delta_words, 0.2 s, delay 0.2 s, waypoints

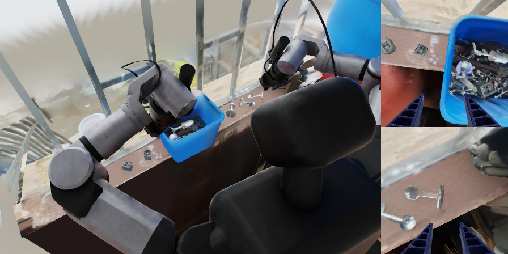R 341 790 849, -4 89 46, 99 -4 16, 33. L -90 680 538, -17 92 36, 74 -12 66, 50. Camera 884, 0 78 63, 100 0 0

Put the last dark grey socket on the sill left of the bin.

R right 14 up 58 near 26 tipaway 3 ccw 16 tipleft 4 open 7 L right 70 down 20 away 40 tipnear 16 tipright 8 open 1
